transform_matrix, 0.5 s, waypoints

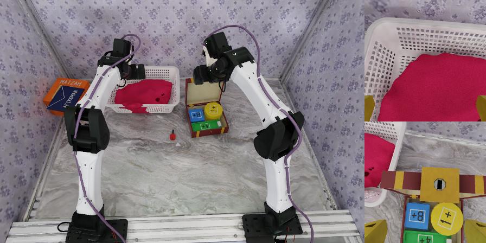R 497 -100 257, 57 14 -81, 19 -98 -3, 69. L 598 230 188, 66 3 -75, 8 -100 3, 93. Camera -122 35 848, 57 -4 -82, -4 -100 2
right matrix: 0.800 0.195 0.568 0.497 0.139 -0.980 0.141 -0.100 0.584 -0.034 -0.811 0.257; gripper: 0.069
left matrix: 0.750 0.082 0.656 0.598 0.079 -0.996 0.033 0.230 0.657 0.027 -0.754 0.188; gripper: 0.093

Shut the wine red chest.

right matrix: 0.775 0.143 0.615 0.504 0.110 -0.990 0.092 -0.110 0.622 -0.004 -0.783 0.270; gripper: 0.068
left matrix: 0.738 0.120 0.664 0.605 0.107 -0.992 0.060 0.239 0.666 0.026 -0.746 0.181
